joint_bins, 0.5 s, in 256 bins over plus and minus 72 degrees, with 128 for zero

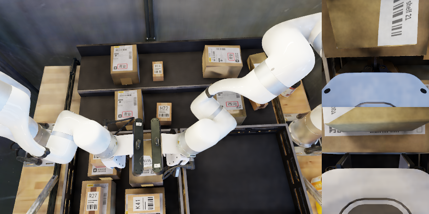R joints 161 -24 -152 60 -46 20 45, -101 39 96, 0 39 -92, 100 2 0, 80. L joints -3 -16 -16 22 -2 26 -17, -104 187 109, 1 -19 -98, -100 0 -1, 0. Camera -321 50 988, 43 0 -90, -4 -100 -2

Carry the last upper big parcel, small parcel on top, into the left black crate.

133 124 122 128 121 124 136 230 130 134 127 127 130 120 125 0
